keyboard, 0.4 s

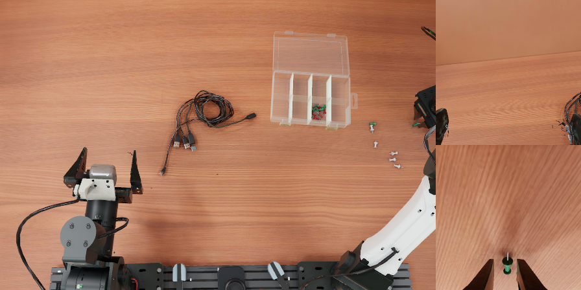R 496 860 328, 0 100 -1, 38 -1 -92, 18. L -224 708 199, 2 9 100, 99 13 -3, 93. Camera 881, -1 96 30, 100 1 0

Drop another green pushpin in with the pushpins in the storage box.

R> a1 f1 w2 x18
